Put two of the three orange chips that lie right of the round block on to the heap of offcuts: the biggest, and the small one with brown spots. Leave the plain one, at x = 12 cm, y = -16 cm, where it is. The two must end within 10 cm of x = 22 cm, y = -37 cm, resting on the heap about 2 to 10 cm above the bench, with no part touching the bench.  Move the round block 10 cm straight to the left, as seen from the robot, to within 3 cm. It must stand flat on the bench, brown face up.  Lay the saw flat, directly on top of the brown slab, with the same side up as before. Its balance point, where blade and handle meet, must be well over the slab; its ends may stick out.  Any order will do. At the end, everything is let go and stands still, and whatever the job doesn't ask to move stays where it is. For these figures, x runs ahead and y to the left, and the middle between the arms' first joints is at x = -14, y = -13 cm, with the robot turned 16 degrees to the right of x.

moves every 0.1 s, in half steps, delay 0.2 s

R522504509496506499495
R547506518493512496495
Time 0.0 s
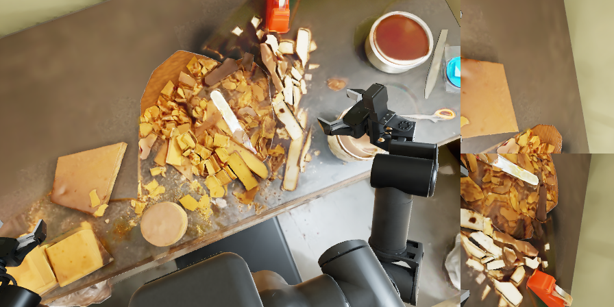C581 R563698315444558559573501569107e586686204 L364699242505558581600497495107e427694155

R575508528490520493487
R590508535485524494490
R595508539483526493485
R597508539485526494490
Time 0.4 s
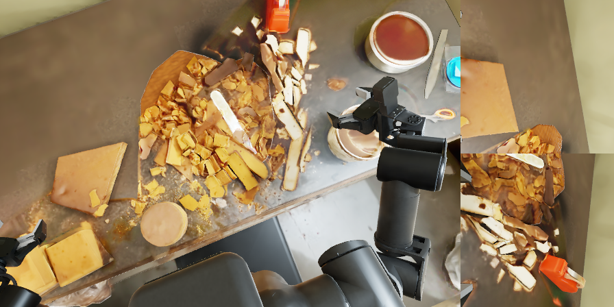C581 R576700320453565560581504559095e590684210 L364699242505558581600497495107e427694155

R595510539485526495485
R596514537484528497490
R592522536484526497485
R587530530482526499490
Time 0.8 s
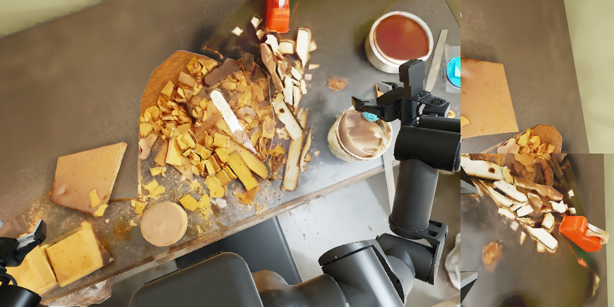C581 R596703327468574559591507541078e596679220 L364699242505558581600497495107e427694155

R584544525481526501486
R581556524483526501490
R567572514484524504488
R554578508486522504492
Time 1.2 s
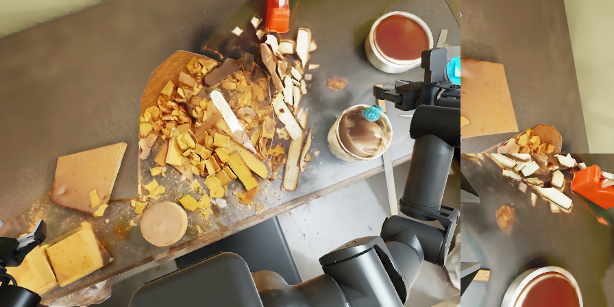C581 R615713332479582553597511521061e598675230 L364699242505558581600497495107e427694155

R537574501488516505493
R521562500493512504500
R509534498498506501500
R498510499
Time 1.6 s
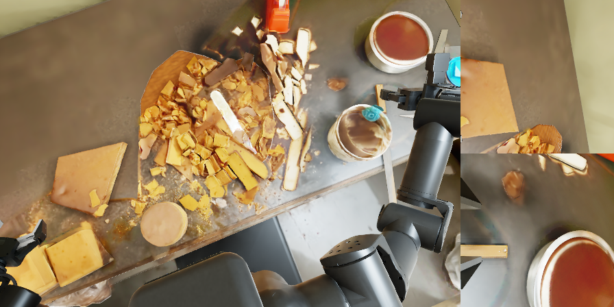C581 R624728333483585549599515508052e596674235 L364699242505558581600497495107e427694155

hold
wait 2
R513522491500504500500
R527546481500508500500
R523572480498508501493
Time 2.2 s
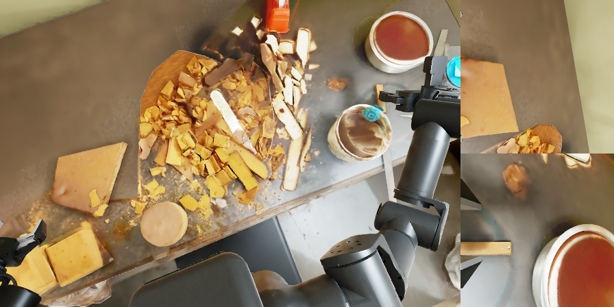C581 R624729333483585549599515507051e595675236 L364699242505558581600497495107e427694155

R515582486498506501493
R504568493499502502489
R499552498499500502493
R498526499500500500460
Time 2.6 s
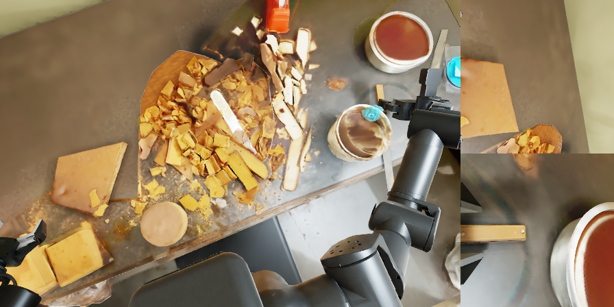C581 R628744330485585550599515504043e593677236 L364699242505558581600497495107e427694155

R495508496499502502461
R497502497499500502474
R499502498500500500477
R501502498500500500477
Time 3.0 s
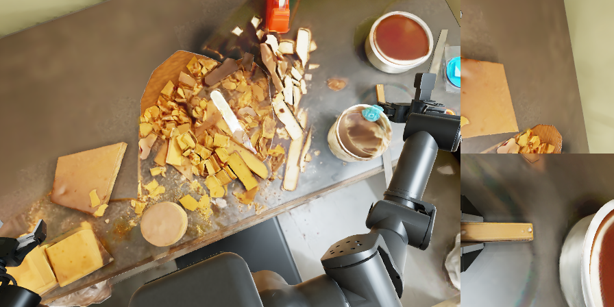C581 R628747329485585550599515503024e592678236 L364699242505558581600497495107e427694155

R501502498500500500477
hold
R509474498
R517448499
R523412507
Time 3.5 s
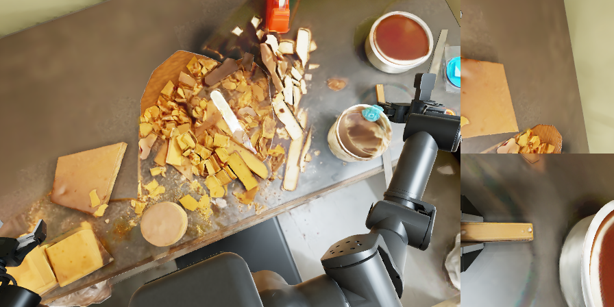C581 R628747328484586549599516503024e593677236 L364699242505558581600497495107e426694155

R519398506 Le487490475
R513386506 Le484488470
R505384506 L500504494
R475394522501496498490
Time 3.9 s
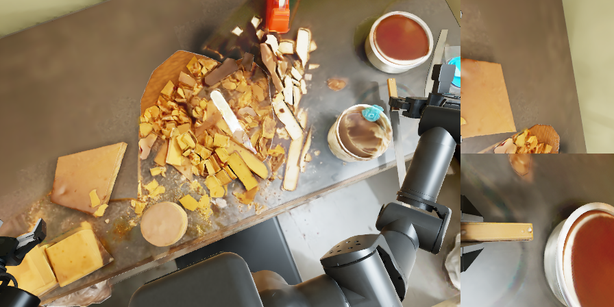C581 R631727329484586549599516503024e598673236 L363699241505558581600498495107e425693153

R450408535501494498490
R420446553502490499490 Le484490476
R405476561502490499490 Le483488474
R394492562502490501490
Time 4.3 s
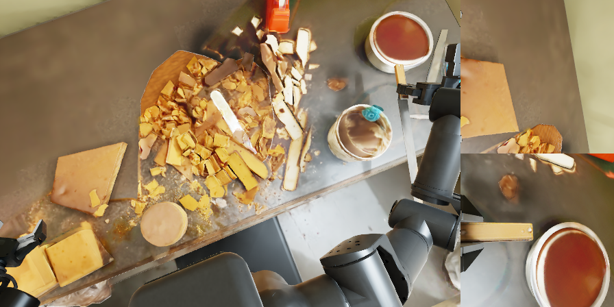C581 R625712333484586548599515505024e600669238 L364699242505557582600497495107e425693152

R393490566504488501490
R392492562502488501490
R391492557502488501490
R389494551502488501490 Le485488479
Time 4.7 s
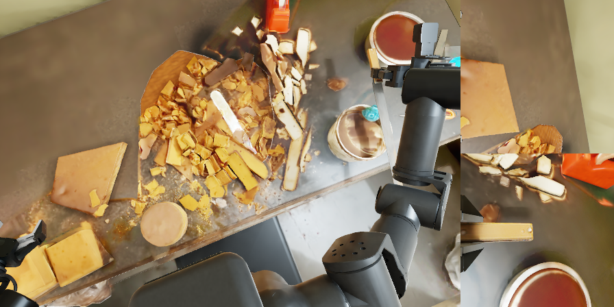C581 R604710345481586547598515512024e593670248 L364700241505558581600498495107e423691149

R387494542502486501490 Le485488479
R384494532502484501490
R384494526502484501490
R380494519502484501490
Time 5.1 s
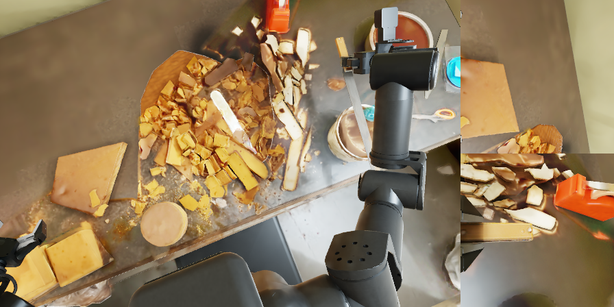C581 R582711353477586546597515521024e583671256 L364700241505558581600498495107e422690147

R373496512501484502490e411520526
R367500506499482502490 Le488490484
R379496500500480500490 Le488490484
R376496495501480502490
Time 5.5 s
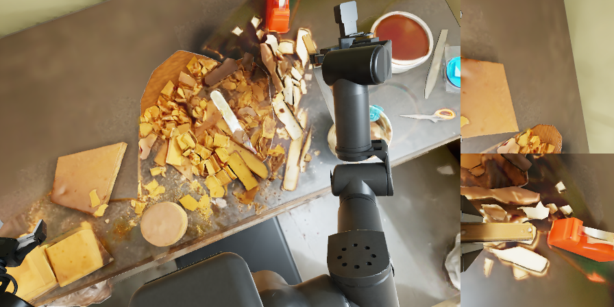C581 R558711356472586543594515531024e568675261 L364699242505558582600497495107e421690147

R382498490502480501490
R378496489502480501490
R381496488502480501490
R379496487501480502490
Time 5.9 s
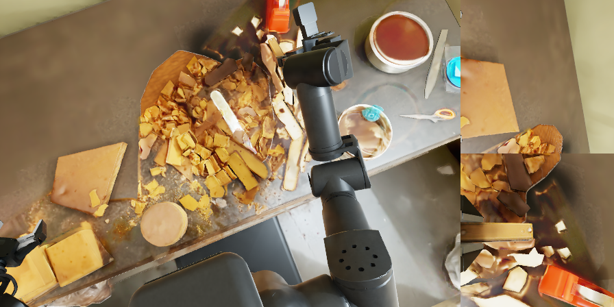C581 R534712354466586538589515544024e556677262 L364700241505558581600498495107e420689145

R383498486500480500490 Le489492486
R383496480500476500490 L516500511498508499500e481488486
R384496476502474501490 L529504515496518501500
R387498466502472501490e452500492 L550506529498528501489
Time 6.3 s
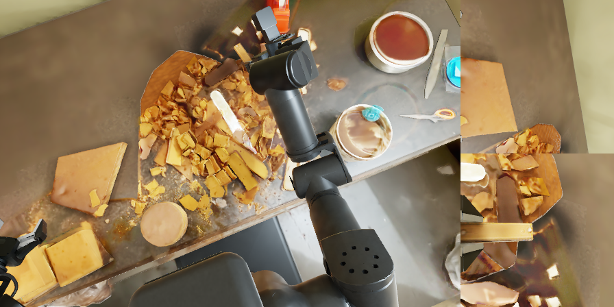C581 R507712350460586532580516558024e545677262 L364699242507558581600498494107e418688144

R390498457502470501490e457502491 L556510535496534501489
R393500447500466500490 L562512537494536500485
R399500441500462500490 L561508539496536501492
R411498436502462501490 L563506540498536501489
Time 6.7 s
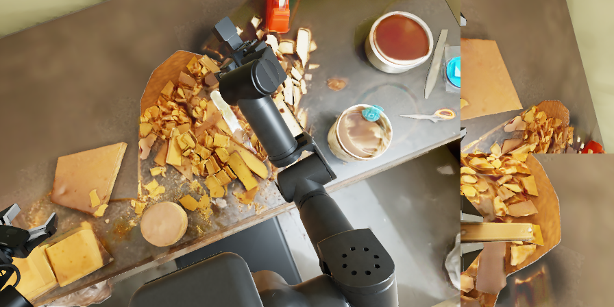C581 R488713343455586524568516572024e538678261 L374701247522561576597498474096e413686144

R419500430502462501490 L561506539497536503492
R430504425502460501490 L561506539497538503488
R438504421500460500490 L561506541497536503492
R448504422501462498490 L559506540497536503489
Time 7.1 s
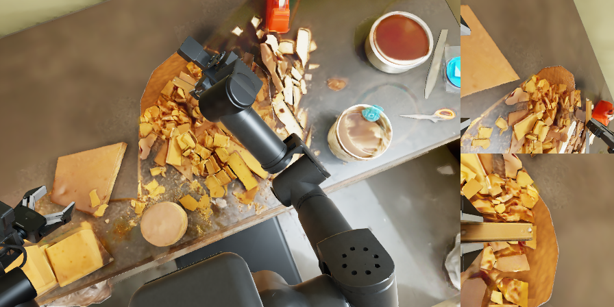C581 R467713327449585509542516589024e535679259 L388703256542564565585499447081e404683148

R450502423502460499490 L561504541497536503492
R451504421502460501490 L559504540497536503488
R451504421500462500490 L561504541499536504492
R451504421500462500490e505492512 L559504540499536504489
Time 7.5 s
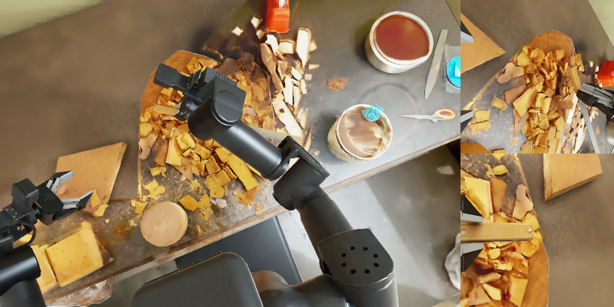C581 R457714310448585495515515598024e536680258 L401704263555567550568499427068e396680157

R448502422502460501490e503488518 L559504540499536504492
R454498430504460499490 L556502542499534504489
R451498427502460499490 L557502540499534504492
R457498435502468501490 L550500536501530502491
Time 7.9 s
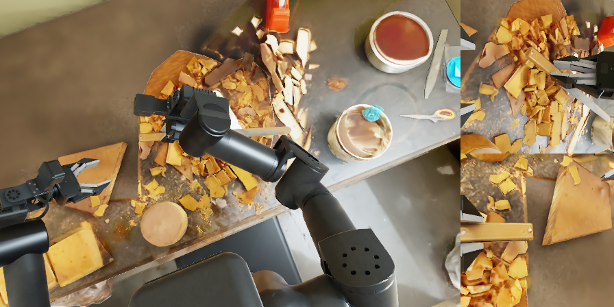C581 R447715294452585480487516598024e536679259 L413706270564570533547499412055e392679169

R465498448502474501490 L541500531501524502495
R483498474500486500490e499484518 L522498519502512501500
R493496494e505486518 L507496511
R501494511 L501498502
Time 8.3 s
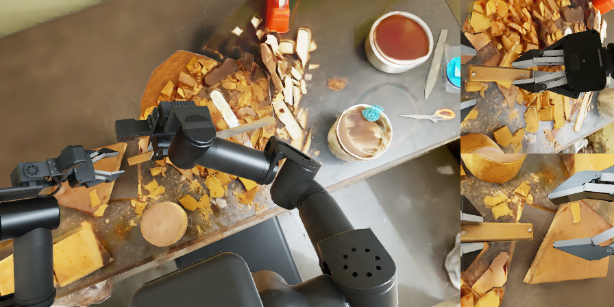C581 R439716281456585470469517594024e533678259 L420707275567572521531500405047e391678178

R497496503 L503498503
L504498501
L504498501
hold
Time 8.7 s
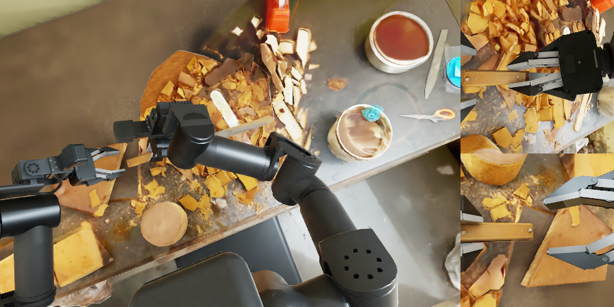C581 R440716283457585471469516594024e533677261 L420707276567571521531500405047e391678179

hold
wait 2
L512514503
L521528506
L529538507
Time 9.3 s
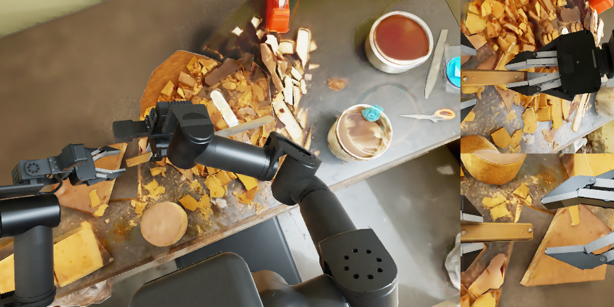C581 R440715283456585472469516594024e533677261 L421707276567571522531501405047e392678180

L531542507
L526538504498500499493
L518532501498500499493
L510518501498500499460
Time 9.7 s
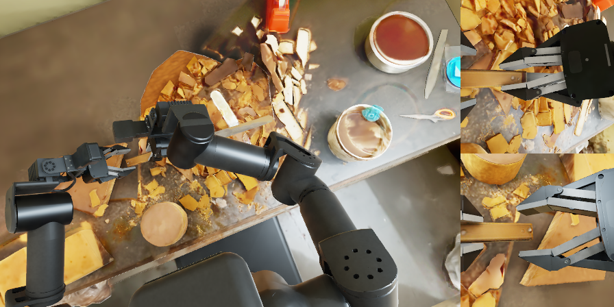C581 R440715283456585472469516594024e533677261 L427714278567571522531500405044e394680180

L506508500498500499460
L502504501500500500472
L500502500500500500478
L500502500500500500477
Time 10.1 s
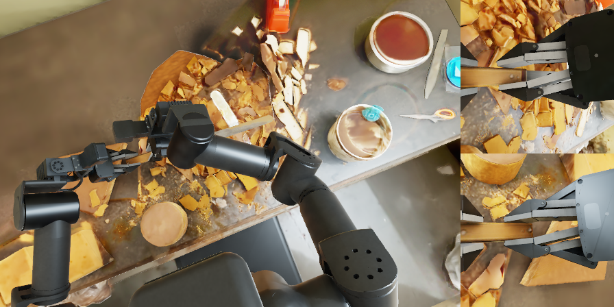C581 R440715283457586472469516594024e533677261 L428717278567571522531500405023e396681181

L500502500500500500477
R501500498500500500529 L498502499
R499500498500500500529
R506476500500500500526
R516452501500500500509
R538454478502486501500e544478534 L474500490500494500490
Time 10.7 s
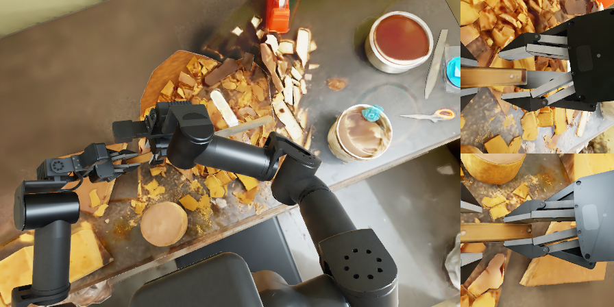C581 R440714282457585471469516594051e535676262 L428717278567571522531500405023e395681180

R555472449502474501500e566482530 L447500482500490500490
R565502434504470499500 L417502469499480502490
R563522421502468501500 L404502459500470500490
R565544415504474501507 L414506452498466499490
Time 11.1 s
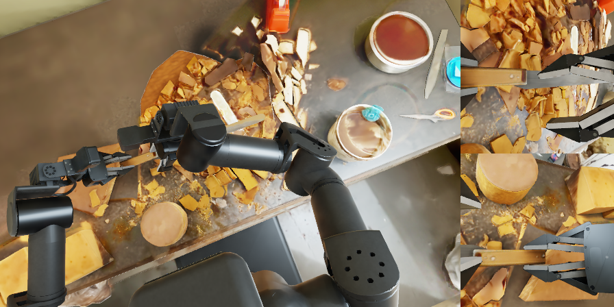C581 R449707274460586467455513589054e544674265 L419717275565571527538500408023e394680174

R566554419507482504507 L429510450498464501490
R565564423509488505510 L446510451500464500490
R563568427510494507507e589524447 L452510450498464499490
R554558437508496507508 L457512450498464499490
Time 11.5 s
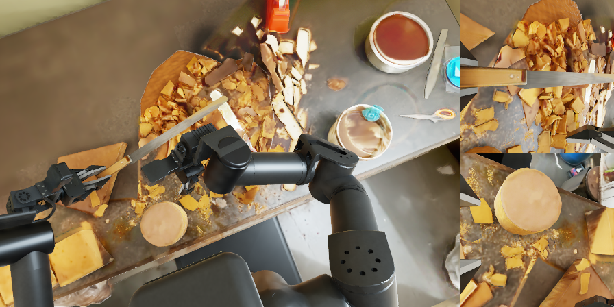C581 R460714261462586466444507582061e558678261 L405718267557571541558500419023e394680162

R548548445505496504505 L458510452500464500490
R526528470 L458510452499462498490
R511512484 L456508451499462498490
L455508453500464500490
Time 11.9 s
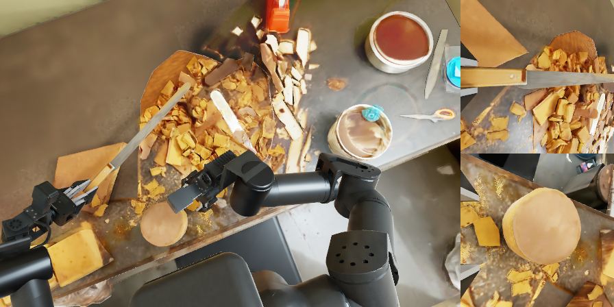C581 R469724251459587471441499581069e571681252 L395720258544571555578500437023e400681149

L455508453500464500490
L455508453500464500490
L455508453500462500490
L458520458500464500490
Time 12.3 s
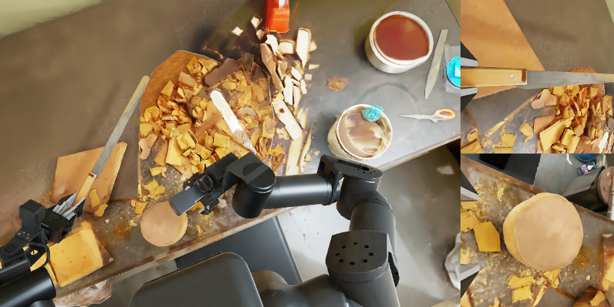C581 R469725250459587471441499581070e572681251 L384722248526571566593500463023e411683140

L461532463500468500490
L478550483501480498490
L494562500501492498490
L503554505
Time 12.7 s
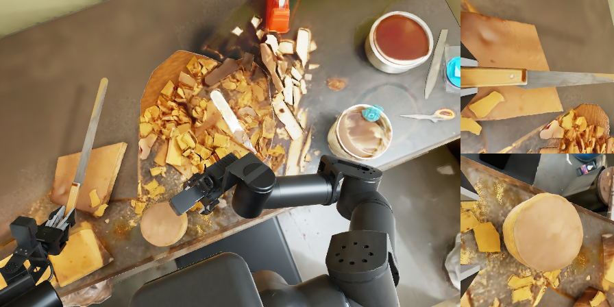C581 R469725249459587471441499581070e572681251 L377728241511571570599500485023e420685136

L502538507
L501518504
L501502504
L499496504
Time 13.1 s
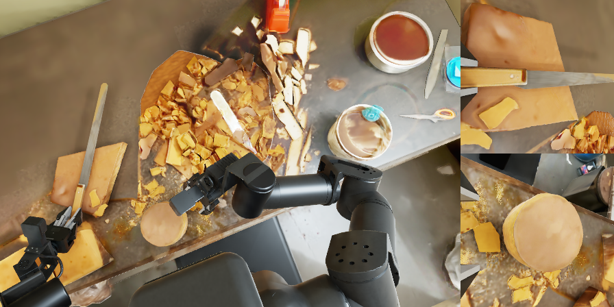C581 R469725249459587471441499581070e572681251 L377737242511571570599499485023e423686137

L499496504
L499496504
L499496504
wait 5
R492522493 L500500500500500500527
R483544489 L500500500500500500527
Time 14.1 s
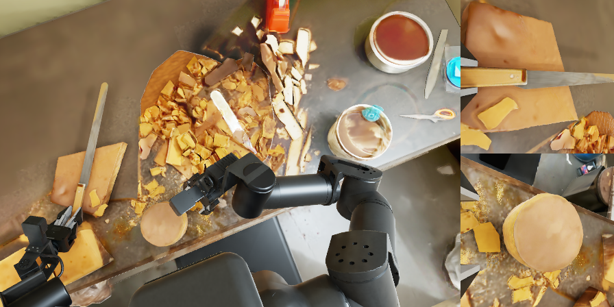C581 R469725249459587471441499581070e571682251 L377737242511571570599500485023e423686138

R475570480 L498500499498500499523
R468584476 L498502499498500499507
R469572472 L500476487
R469552472 L499454475
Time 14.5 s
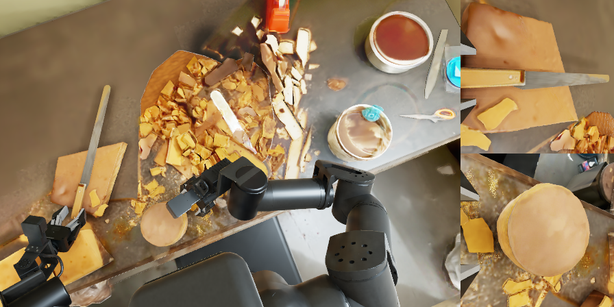C581 R465735247458586472441498581070e569684249 L377737242511571570599500485049e422686137

R479526486 L490426462e490474462
R493508494 L490412455e489472459
L489420459
L493436467
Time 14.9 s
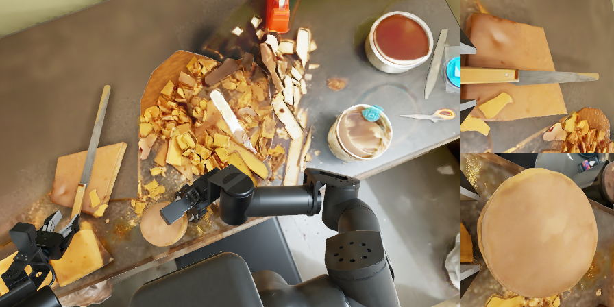C581 R460744243459587471441499581070e564687245 L377722237511571570599499485049e421683133

L496466480
L496490493
L499502496
hold
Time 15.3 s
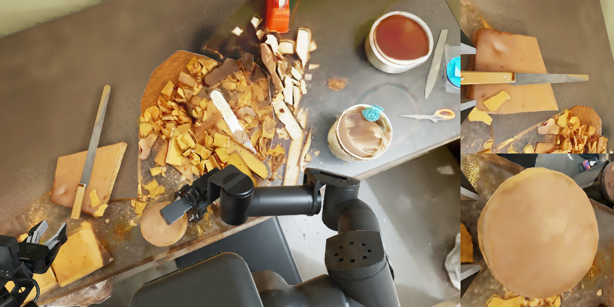C581 R460744243459587471441499581070e563687245 L376714233511571570599500485049e420681130

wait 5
R488498492
R474498482
R461500470
R454500464
R452500459
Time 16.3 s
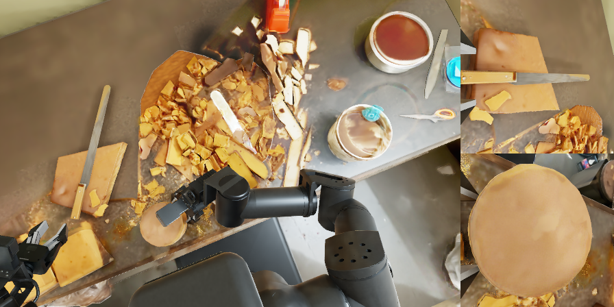C581 R456744241459587472442499581071e559688244 L376714233511571570599500485049e420680129

R452500459
R454500459
R454498459
R453498461
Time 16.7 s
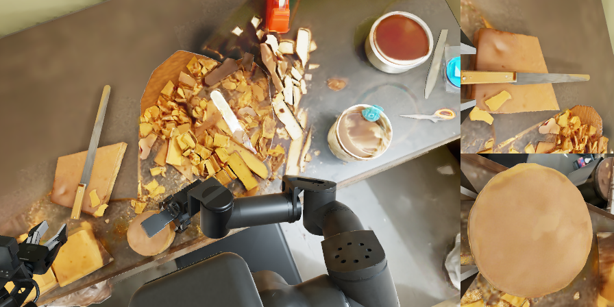C581 R447744234459587471441499581071e551690242 L376714233511571569599499485049e420680129

R454500464
R476500476
R493500489
hold
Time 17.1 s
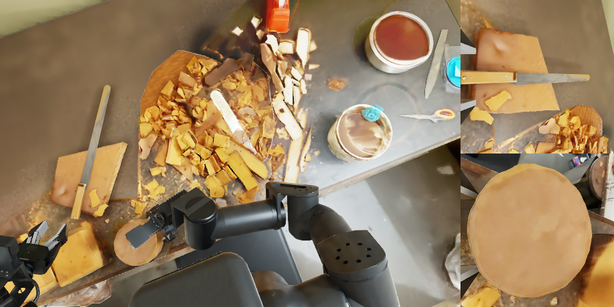C581 R438744227459586471441499581071e542691240 L376714232511571569599499485049e420680129

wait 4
R521492513
R541484525501498496500
R562482543508494488495
R572480553515488484495
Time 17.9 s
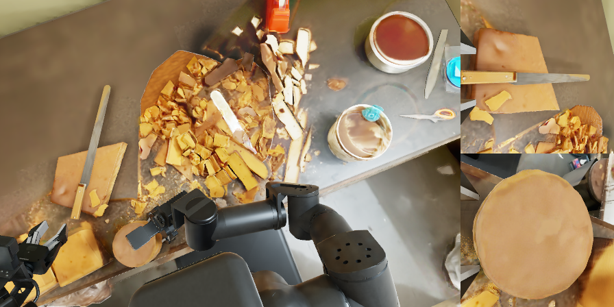C581 R442743229461587470440500580071e544690243 L376714232511571569599499485049e420680129

R572484553520482481492
R569488550521482479495
R567490547523482480493
R567490547523482480495
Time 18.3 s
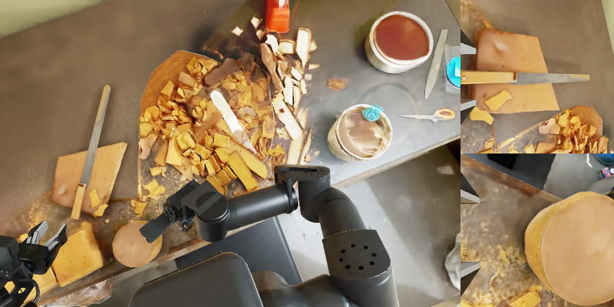C581 R455740237474594476433501574064e549685252 L376714232511571569599499485049e420680129

R568490545523482480492
R567488547524482482494
R555490539521484485494
R545492532516488488500
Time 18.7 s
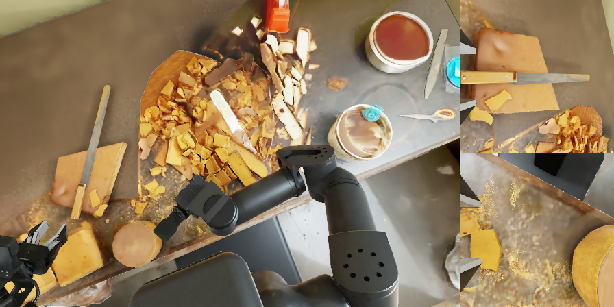C581 R470739246491599489424500565055e551677263 L376714232511571569599499485049e420680129

R522494517508492494500
R507498506
hold
hold
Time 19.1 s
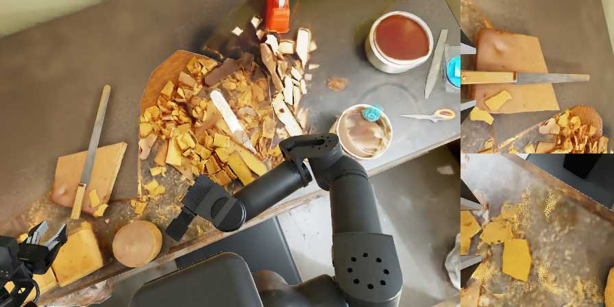C581 R477738251499600498419500559051e553672268 L376714232511571569599499485049e420680129

R500520500
R499544502
R502550499
R501544498
R499534498
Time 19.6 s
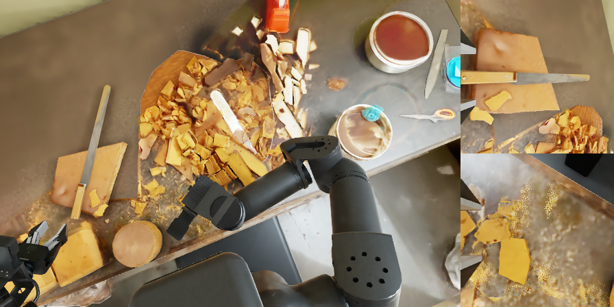C581 R477743251498600499419500559051e554673267 L376714232511571569599499485049e420680129

R501526496
R499512496500502500463
R497504495500502500463
R497500497500500500475
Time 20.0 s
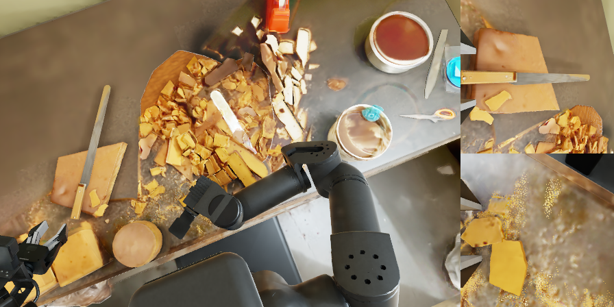C581 R477750251499600498419500559039e554675264 L376714232511571569599499485049e420680129

R501502498500500500484
R502502501500500500484
R500500500500500500484
R502478507
R502454513
R501428538
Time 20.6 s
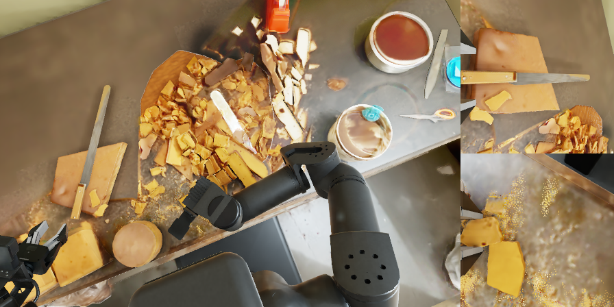C581 R477749250499600498419500559031e554675265 L376714232511571569599499485049e420680129

R502416557
R505430583
R507448596
R510470607
